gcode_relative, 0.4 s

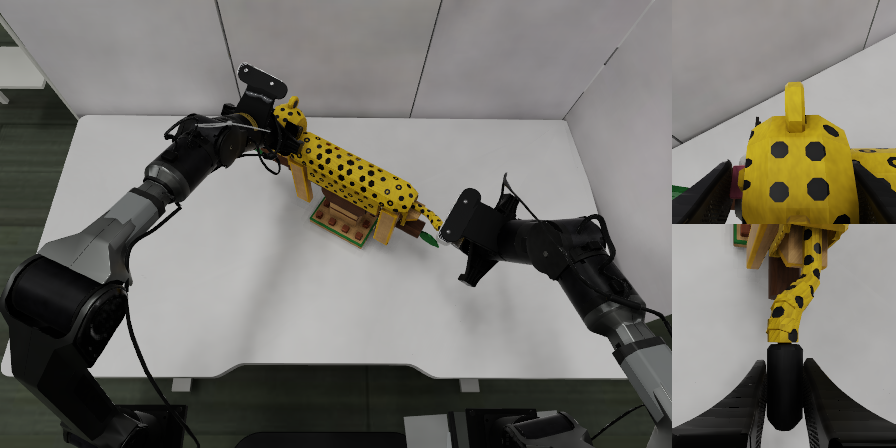R 292 -210 215, 41 25 -88, 84 -48 26, 19. L 496 94 231, 67 -32 -67, -48 -88 -6, 61. Camera 4 -2 856, 43 -1 -90, 2 -100 2

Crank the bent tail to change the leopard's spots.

T1 G91 G1 X-4.1 Y2.8 Z-9.1 A0.0 B0.0 C0.0 S13.4
T2 G91 G1 X0.0 Y0.0 Z0.0 A0.0 B0.0 C0.0 S21.2
